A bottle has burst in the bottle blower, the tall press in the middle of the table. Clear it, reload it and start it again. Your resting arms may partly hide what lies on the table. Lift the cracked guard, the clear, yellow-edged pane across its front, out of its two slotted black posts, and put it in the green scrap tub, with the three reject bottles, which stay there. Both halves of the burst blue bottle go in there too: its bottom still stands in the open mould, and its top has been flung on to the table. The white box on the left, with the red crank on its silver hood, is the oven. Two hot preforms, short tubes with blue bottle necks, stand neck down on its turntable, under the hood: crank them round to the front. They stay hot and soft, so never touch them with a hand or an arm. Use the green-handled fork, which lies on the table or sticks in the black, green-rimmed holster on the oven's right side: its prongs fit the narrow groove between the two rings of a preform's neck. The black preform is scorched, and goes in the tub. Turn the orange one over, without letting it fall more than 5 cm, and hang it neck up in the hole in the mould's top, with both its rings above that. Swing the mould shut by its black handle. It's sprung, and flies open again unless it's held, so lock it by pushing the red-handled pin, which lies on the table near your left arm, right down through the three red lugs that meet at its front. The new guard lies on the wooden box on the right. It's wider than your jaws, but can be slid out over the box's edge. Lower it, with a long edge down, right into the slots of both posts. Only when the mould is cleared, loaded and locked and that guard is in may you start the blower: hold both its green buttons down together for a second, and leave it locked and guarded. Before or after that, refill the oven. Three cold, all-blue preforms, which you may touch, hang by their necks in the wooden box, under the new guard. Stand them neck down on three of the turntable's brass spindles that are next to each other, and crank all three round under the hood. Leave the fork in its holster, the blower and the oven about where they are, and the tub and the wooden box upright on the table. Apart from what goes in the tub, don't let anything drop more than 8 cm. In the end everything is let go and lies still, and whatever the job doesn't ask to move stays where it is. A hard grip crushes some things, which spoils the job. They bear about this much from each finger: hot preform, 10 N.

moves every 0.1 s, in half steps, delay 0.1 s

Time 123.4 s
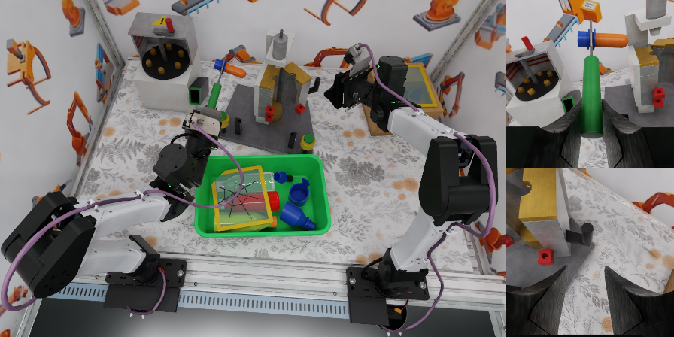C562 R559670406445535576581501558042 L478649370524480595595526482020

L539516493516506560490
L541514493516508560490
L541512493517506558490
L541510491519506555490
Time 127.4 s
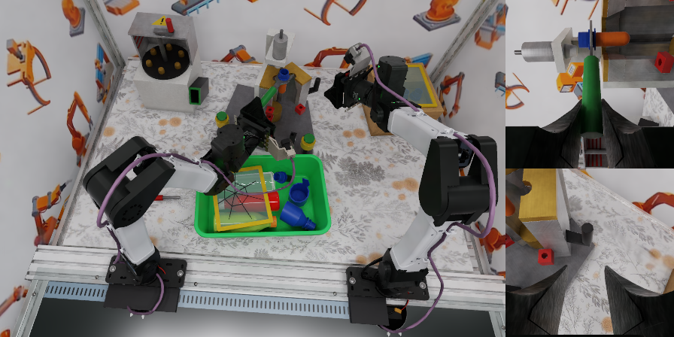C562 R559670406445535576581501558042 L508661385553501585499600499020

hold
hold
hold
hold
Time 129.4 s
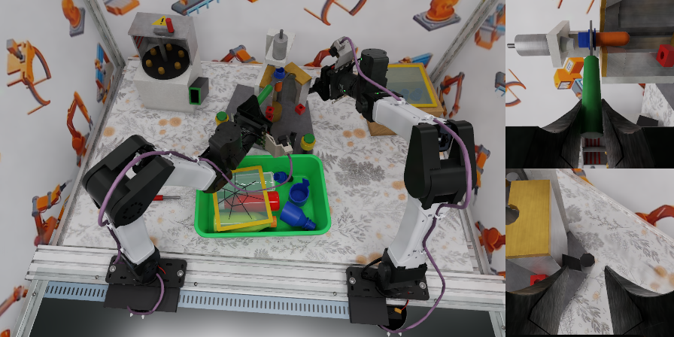C562 R552673416445535576581500559042 L505662387551501586500600498020

R491518516 L492504502
R493516516 L496504499
R495516515 L498504499
R495516515 L500504498
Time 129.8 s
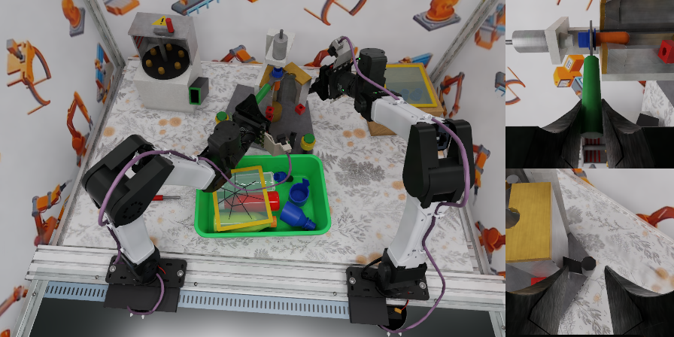C562 R551673417445535576581500559042 L504662388550501586500600498020

R495518513 L500504498
R496516511 L500504498
R497508507
R499496506
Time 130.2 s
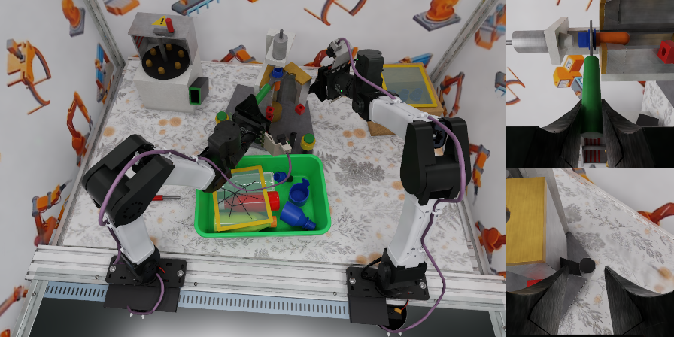C562 R551676418446537576581501558042 L504662388551502586500600498020

R499490504
R499492502
hold
hold
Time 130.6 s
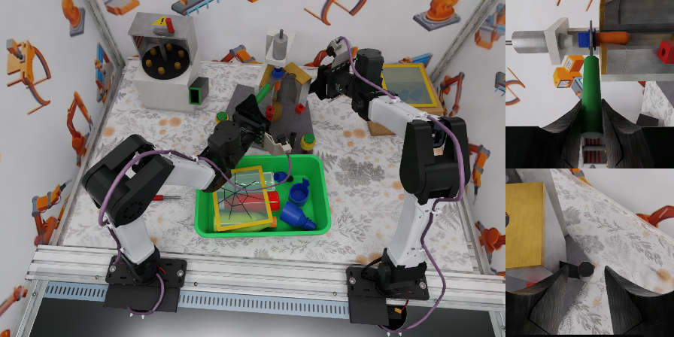C562 R551675419446535576582500558042 L504662388551502586500600498020

hold
hold
R494500493499494502465
R489496486501488504465
R481498461499476504479
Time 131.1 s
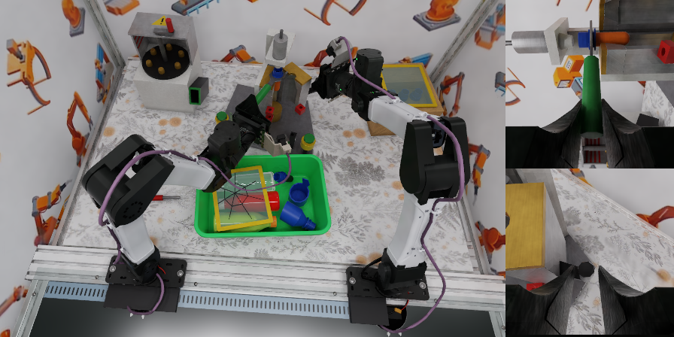C562 R551675419446535576582500558022 L504662388551502586499600498020

R473502434495462505491
R464504416495450503491
R456506399493444504491
R446506391492442502490
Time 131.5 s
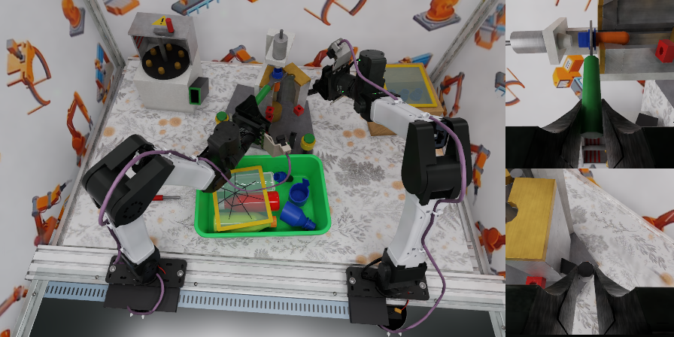C562 R550675416439534572576500565017 L504662387551502586499600498020

R439508387490440502490
R434510392490442502490
R429512397490444500490
R428514404490446500490
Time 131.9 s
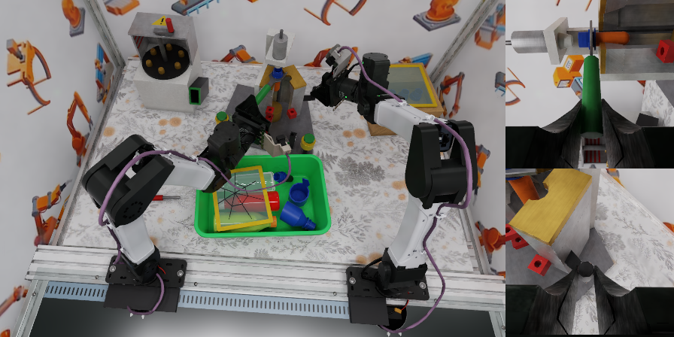C562 R547675409429535561565500576017 L504662387551502586499600498020

R425516406490448500490
R422516413490450500490
R424514419490454500490
R430514428490460500490
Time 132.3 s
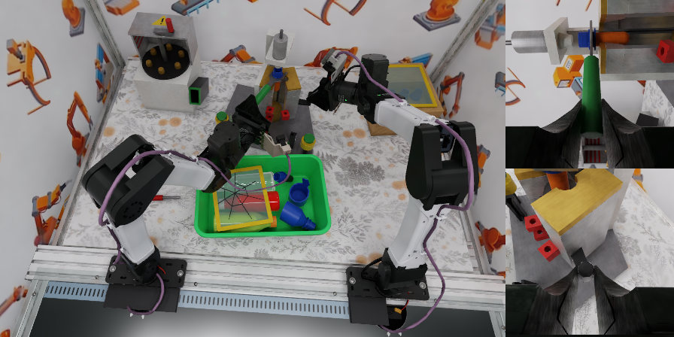C562 R543675404421535550554500584017 L504662387551502586499600498020

R432514438492466500490
R434512447494470499490
R438512455494474499490
R443508468496480499490
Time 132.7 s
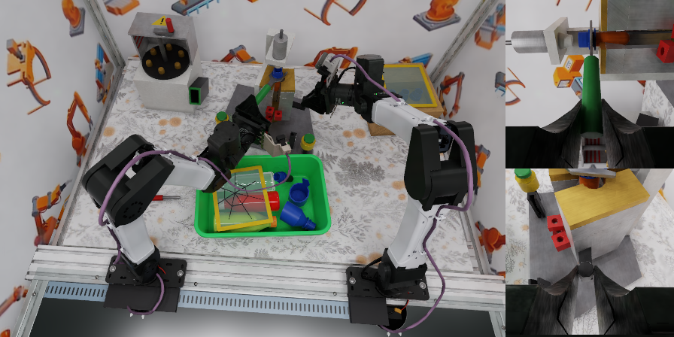C562 R538675399416535541544500590017 L504662387551502586499600498020

R452506480498486499490
R463504490500492498490
R477504499
R488504503
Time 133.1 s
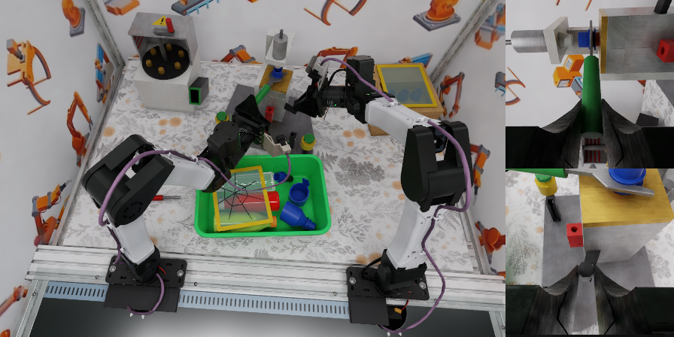C562 R532675396413535535538500593017 L504662387551502586499600498020

R488504503
R488504503
R488504503
R488504503
R488504503
R488504503
R488504503
R488504503
R488504503
R488504503
R488504503
R488504503 L500502498
R488504503
R488504503 L500506498
R488504503 L501508498498500500490
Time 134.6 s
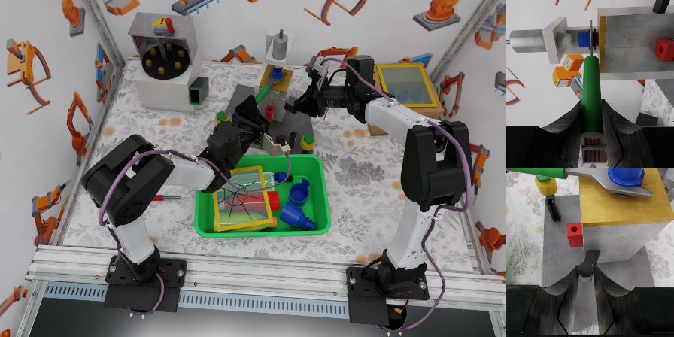C562 R532675396413535535538500593017 L504663387551502586499600498020

R488504503 L501506498
R488504503 L500502498
R488504503 L495500495
R488504503 L492500492
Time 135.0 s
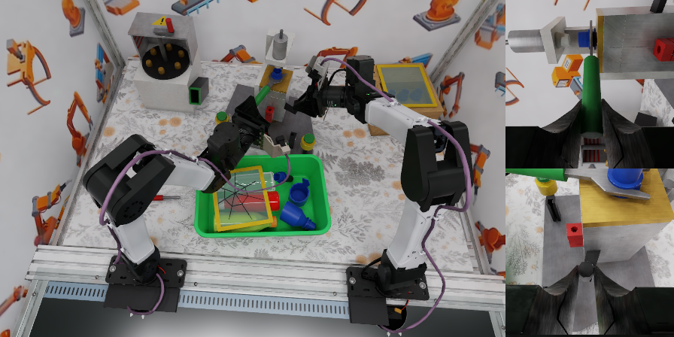C562 R532675396413535535538500593017 L504663387551502586499600498020

R488504503 L488498484
R488504503 L485492481
R488504503 L482492475
R488504503 L482490473
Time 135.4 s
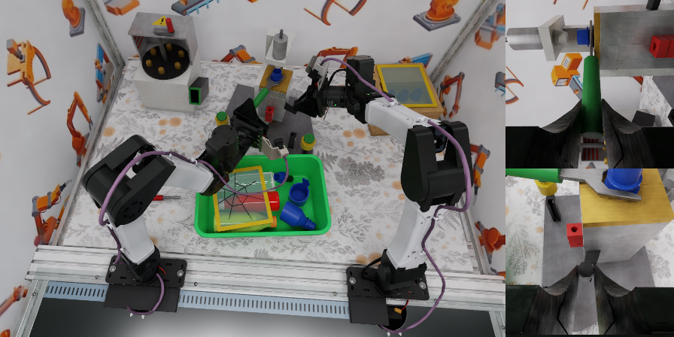C562 R532675396413535535538500593017 L503664386551502586499600498020

R488504503 L482490473
R488504503 L482490473497500503490
R488504503 L479492470
R488504503 L476496467495496505490
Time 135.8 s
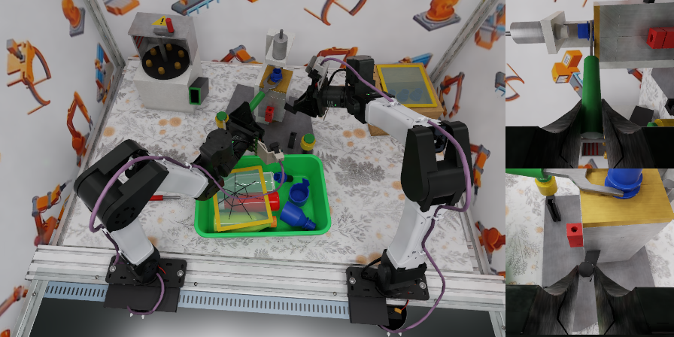C562 R532675396413535535538500593017 L500664383551502586499600498020

R488504503 L477492464495498503490
R488504503 L480488466
R488504503 L481486470
R488504503 L484486475
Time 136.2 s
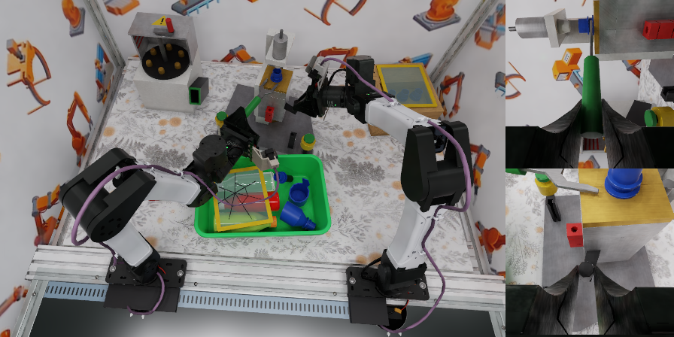C562 R532675396413535535538500593017 L497663377552503586498600497020

R488504503 L487490478
R488504503 L485492481497496503490
R488504503 L485492479499496502490
R488504503 L483490479
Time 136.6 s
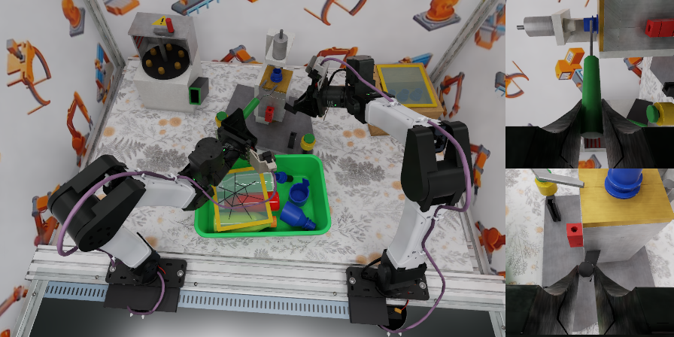C562 R532675396413535535538500593017 L496662375552503585498600497020

R488504503 L486490483
R488504503 L489490488
R488504503 L490492492
R488504503 L490496494
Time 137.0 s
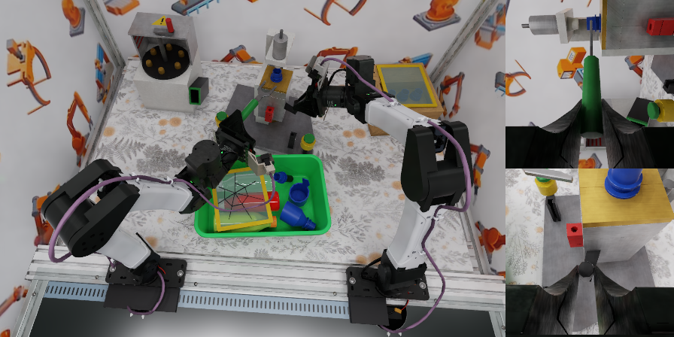C562 R532675396413535535538500593017 L495661373553502585499600498020

R488504503 L488496494
R488504503 L490496494
R488504503 L491496496
R488504503 L495500497
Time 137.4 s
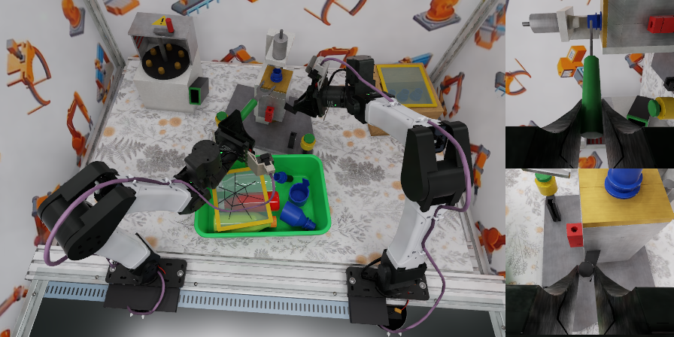C562 R532675396413535535538500593017 L495659372552502586499600498020

R488504503 L496506499
R488504503 L498506500
R488504503
R488504503
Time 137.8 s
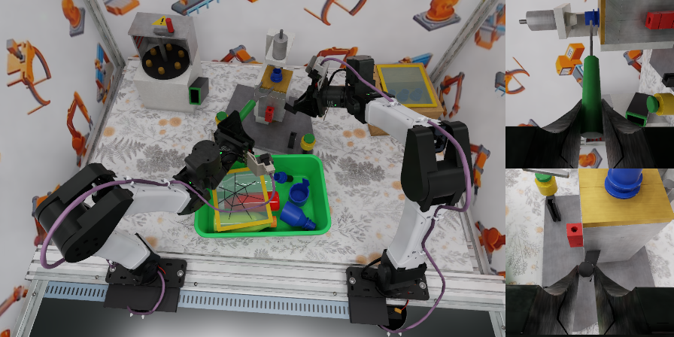C562 R532675396413535535538500593017 L494660372550504586498600496020

R488504503
R488504503
R488504503
R488504503 L492494502500498492490
R488504503 L484490502499494486490
R488504503 L472494502492490475490
R488504503 L460496503487484462490
R488504503 L451502503481482453490
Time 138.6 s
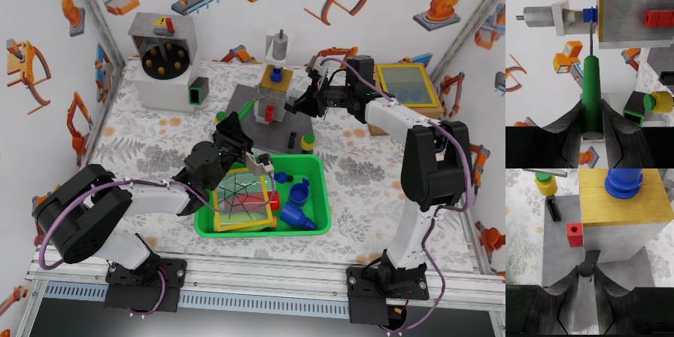C562 R532675396413535535538500593017 L493661372549504587501600494020

R488504503 L448510504478480450490
R488504503 L444512507476480448490
R488504503 L442514507475478446490
R488504503 L444518507473478447490
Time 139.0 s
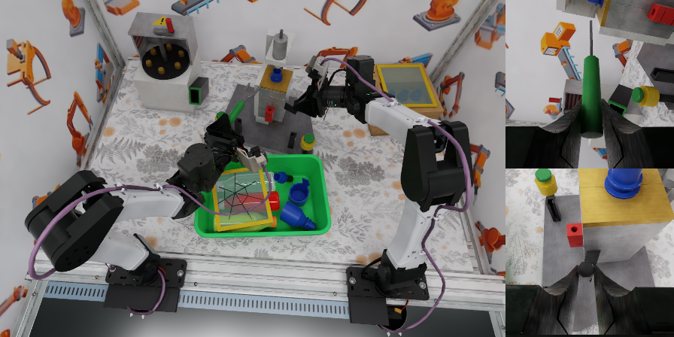C562 R532675396413535535538500593017 L486662372542503591526596485020

R488504503 L446522506471478447490
R488504503 L446526506471480447490
R488504503 L446528504469480448490
R488504503 L447530502469480448490
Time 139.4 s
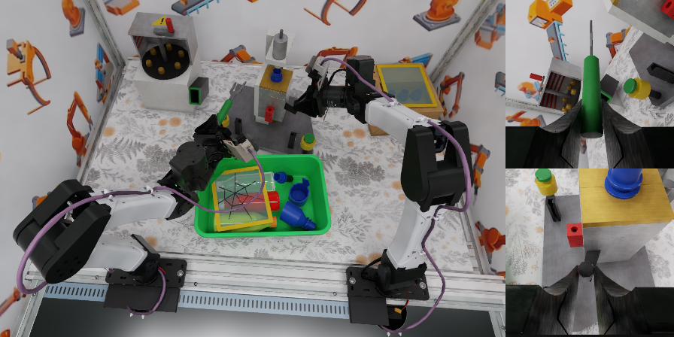C562 R532675396413535535538500593017 L479662372535504594546586479020

R488504503 L453530501469482448490
R488504503 L455532500469484448490
R488504503 L455534500467484448490
R488504503 L455534500467484448490
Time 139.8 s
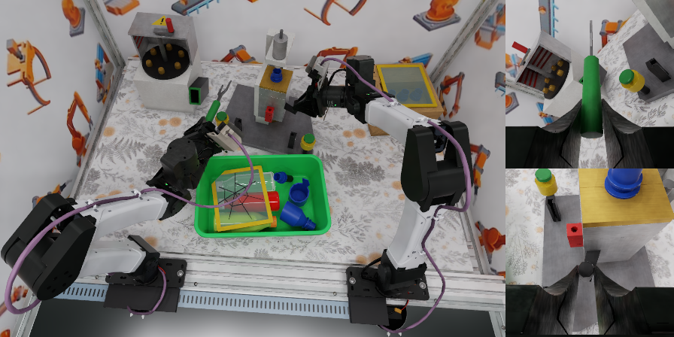C562 R532675396413535535538500593017 L472664372528507596567570475020

R488504503 L459534499467484446490
R488504503 L463530498469486446490
R488504503 L467526499471488445490
R488504503 L469520499472488443490
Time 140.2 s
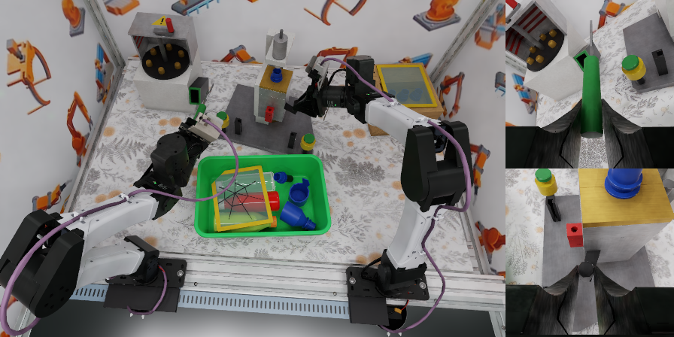C562 R532675396413535535538501593017 L464668371519514597584549477020

R488504503 L473514500472488443490
R488504503 L474508504474490442490
R488504503 L478498509478488441490
R488504503 L483484522489490445490
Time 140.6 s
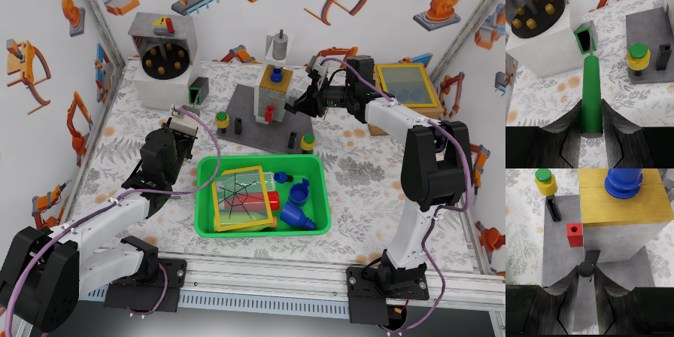C562 R532675396413535535538501593017 L455672371513524596596522482020

R488504503 L491472531498492449490
R488504503 L500482535503496460490
R488504503 L507492537504498472490
R488504503 L510496537504500481490
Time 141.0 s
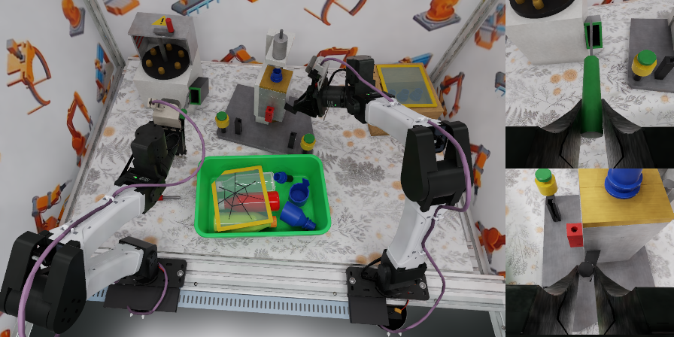C562 R532675396413535535538501593017 L452673372510525596599506488020

R488504503 L508490535507500484490
R488504503 L505484532509500488490
R488504503 L505484530508500490490
R488504503 L504488528506500490490
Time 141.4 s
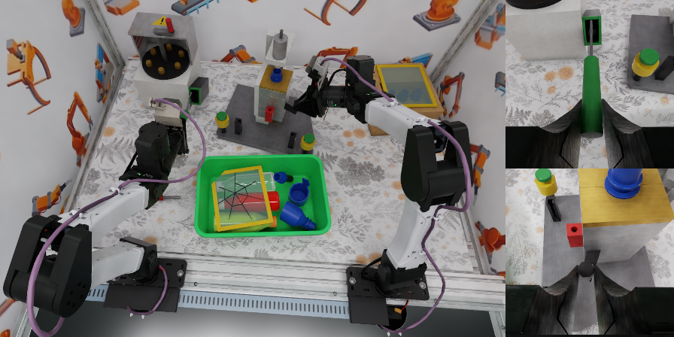C562 R532675396413535535538501593017 L453677374510527596599503488020

R488504503 L502492526506500490490
R488504503 L502490526506500490490
R488504503 L503486524506500490490
R488504503 L504484519506502490490
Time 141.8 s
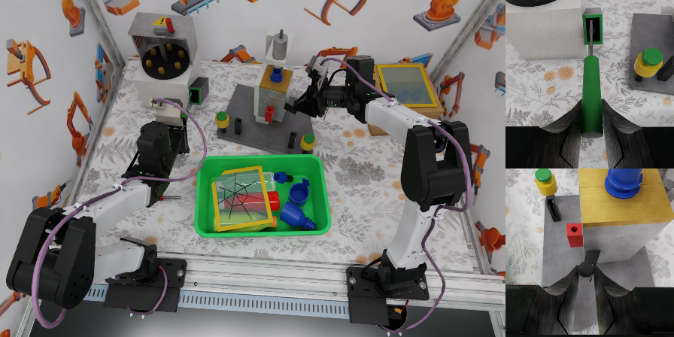C562 R532675396413535535538501593017 L453678376510528596599503489020

R488504503 L504482519506502490490
R488504503 L504482519506502490490
R488504503 L504482519506502490490
R488504503 L504482519506502490490
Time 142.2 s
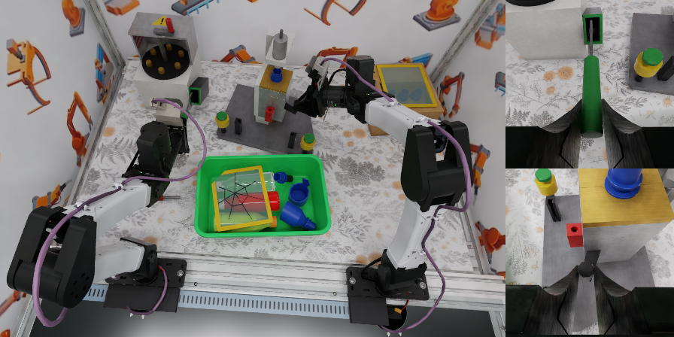C562 R532675396413535535538501593017 L453678376510528596599502489020

R488504503 L504482518506502492490
R488504503 L505480513507502494490
R488504503 L504480509505500497490
R488504503 L503488505
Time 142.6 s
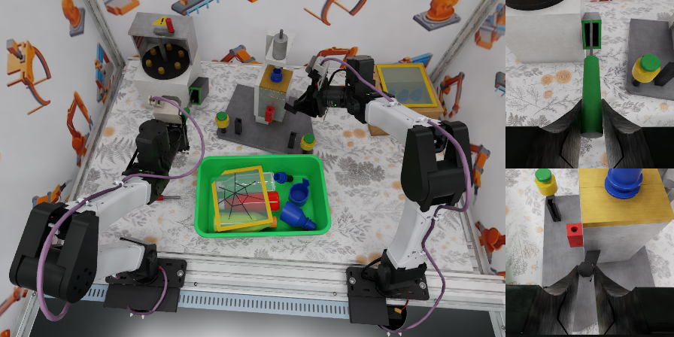C562 R532675396413535535538501593017 L453677378512526596599499488020

R488504503
R488504503 L500504498
R488504503 L500506498
R488504503 L500506498
